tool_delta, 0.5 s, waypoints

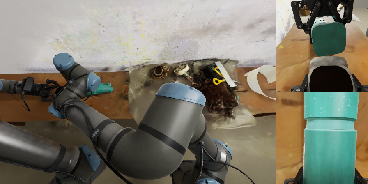R -345 710 266, -13 99 -6, 24 -3 -97, 71. L -476 711 259, 91 41 2, 3 0 -100, 63. Camera 759, 1 94 35, 100 -1 0

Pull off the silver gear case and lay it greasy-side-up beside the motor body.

R502500524505516525460 L500500500500500500459
